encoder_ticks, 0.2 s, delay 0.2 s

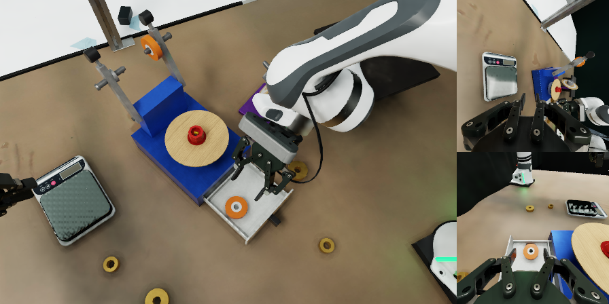R joints 16 15 20 -137 71 138 -138, 334 -129 105, -26 66 -71, 93 37 0, 68. L joints 12 -7 -32 -146 -87 142 40, 472 269 220, 26 -70 -66, 10 -66 74, 30. Camera 136 4 788, 39 -18 -90, -42 -91 0
2226,2217,2279,484,2855,3619,476,68,2180,1966,1687,384,1062,3667,2499,30

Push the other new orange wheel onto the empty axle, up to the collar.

2247,2296,2286,513,2902,3665,421,68,2180,1966,1687,384,1062,3667,2499,30
